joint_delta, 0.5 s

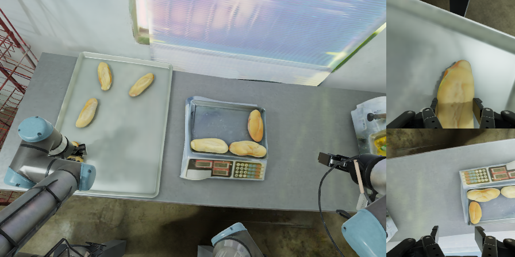R joints 37 -126 112 -95 -71 -42, 359 -419 419, 45 -7 -89, 13 99 -1, 61. L joints 85 -85 137 -142 -90 -25, 389 402 25, 0 -1 -100, -35 94 -1, 58. Camera 165 26 972, 40 -9 -91, 6 -99 13

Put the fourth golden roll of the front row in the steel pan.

R500500500500500500501 L481401444656500481499
